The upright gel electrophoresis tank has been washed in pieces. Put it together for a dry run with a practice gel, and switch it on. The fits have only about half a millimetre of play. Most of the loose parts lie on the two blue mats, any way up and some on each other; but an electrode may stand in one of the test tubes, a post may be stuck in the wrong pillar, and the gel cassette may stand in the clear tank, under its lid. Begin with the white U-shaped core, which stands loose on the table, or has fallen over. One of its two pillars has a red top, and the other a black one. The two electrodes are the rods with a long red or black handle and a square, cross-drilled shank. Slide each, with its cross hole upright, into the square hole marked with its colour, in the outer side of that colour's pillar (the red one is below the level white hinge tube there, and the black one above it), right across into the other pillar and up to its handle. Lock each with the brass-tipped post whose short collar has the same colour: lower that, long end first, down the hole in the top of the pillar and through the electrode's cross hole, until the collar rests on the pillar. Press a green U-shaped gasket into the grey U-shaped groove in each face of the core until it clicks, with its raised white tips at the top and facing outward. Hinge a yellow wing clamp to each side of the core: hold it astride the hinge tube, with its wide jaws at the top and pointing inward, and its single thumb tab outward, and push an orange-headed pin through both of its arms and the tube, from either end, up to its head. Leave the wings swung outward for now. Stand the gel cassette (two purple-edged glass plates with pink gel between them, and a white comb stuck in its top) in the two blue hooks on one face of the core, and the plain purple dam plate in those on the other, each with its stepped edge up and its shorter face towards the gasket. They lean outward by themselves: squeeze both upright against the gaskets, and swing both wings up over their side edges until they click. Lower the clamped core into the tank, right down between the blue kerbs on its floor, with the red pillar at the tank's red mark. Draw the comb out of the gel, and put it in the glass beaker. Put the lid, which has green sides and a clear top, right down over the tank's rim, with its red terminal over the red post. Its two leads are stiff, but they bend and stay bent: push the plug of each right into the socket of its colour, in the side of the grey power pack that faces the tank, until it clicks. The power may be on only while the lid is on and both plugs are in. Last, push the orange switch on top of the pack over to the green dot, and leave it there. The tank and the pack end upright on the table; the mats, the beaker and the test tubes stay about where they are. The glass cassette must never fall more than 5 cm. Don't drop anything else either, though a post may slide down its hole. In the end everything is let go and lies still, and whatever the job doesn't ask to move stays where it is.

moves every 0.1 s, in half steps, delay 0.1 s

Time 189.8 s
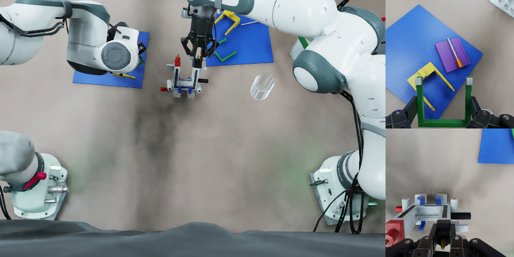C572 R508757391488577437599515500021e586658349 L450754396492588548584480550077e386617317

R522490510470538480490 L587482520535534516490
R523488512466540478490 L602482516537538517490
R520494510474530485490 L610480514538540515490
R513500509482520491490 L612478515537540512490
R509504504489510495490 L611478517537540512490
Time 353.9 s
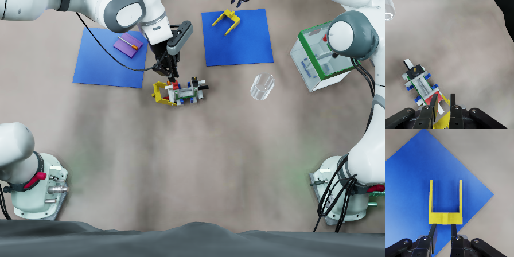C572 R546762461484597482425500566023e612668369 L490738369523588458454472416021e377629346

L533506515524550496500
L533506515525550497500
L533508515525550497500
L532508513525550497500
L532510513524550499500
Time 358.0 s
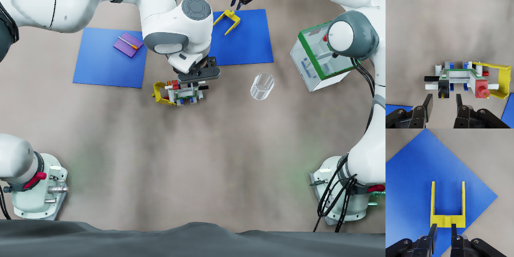C572 R546764459485597480424501565023e612669369 L506747375498600501401499484038e397636348

R491540503 L510544495
R490538505 L513542494
R491532506 L513536494498496496500
R490530505 L512536493498496496500
R490530505 L512534493498496496500
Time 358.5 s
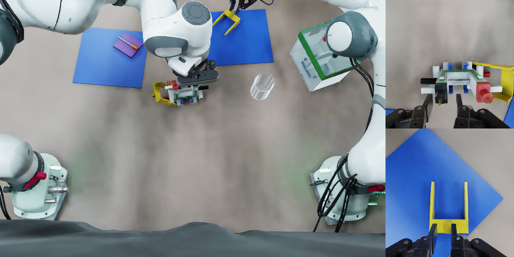C572 R546769458484597480424502565023e612670370 L505751375498600501401498485038e398638350

R490532505 L513536494499496494500
R490530505 L513532494499496494500
R490524508 L512528493498494496500
R490520508 L510522492498494496500
R492518509 L512520493498494496500
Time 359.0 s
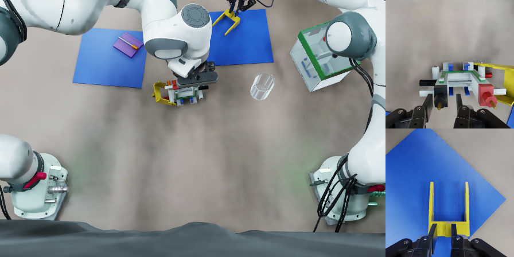C572 R546771457484597480424501566023e612670370 L505754375498600501401498486038e399639350

R492516509 L512518493499494497500
R492516509 L512518493499494497500
R493514507 L510516492
R495512504 L508512495
R498506503 L504506498
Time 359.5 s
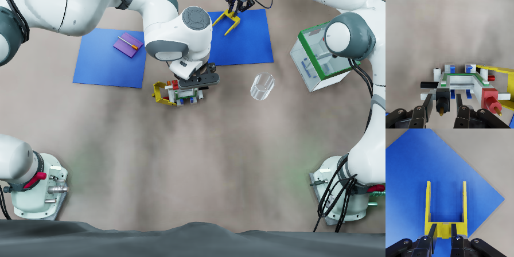C572 R545773458484597481425500566023e612671370 L506756374499600500401499483038e399640351

hold
R502496504 L500498504
R503496502 L500496504
R503496502 L501496503
R503496502 L499496502
R502496501 L499496502
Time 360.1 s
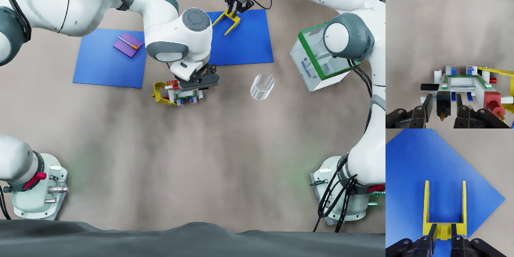C572 R544774458484597482424500565023e611672370 L507757374500600500401500483038e400640352

R502496501 L499496502
R502496501 L499496502
L499496502
L499496502
L499496502
L499496502
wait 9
L497500498
L497502498
hold
hold
hold
R498500499498500499476 L499500497498500499462
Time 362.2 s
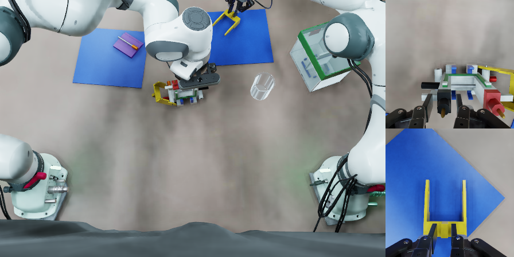C572 R545773458484597482425500566023e612671370 L507756375499600500402500483038e400640351

R498500499498500499476 L499500497498500499462
R497500501500500500476 L499500497498500499462
R496502502500500500490 L499500497498500499479
R496502502500500500490 L499500497498500499479
R496502502500500500490 L499500497498500499479
R496502502
R496502502
R496504502
R496504502
R497504501
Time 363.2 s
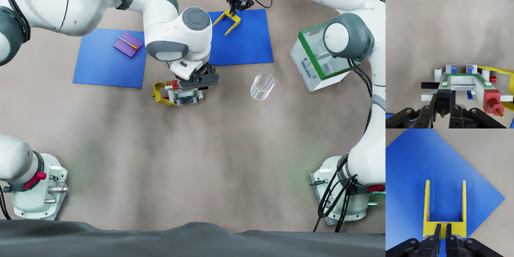C572 R545773458485597481425501566010e611672370 L507756375499600500402499483021e399640351

R499504502
hold
hold
hold
hold
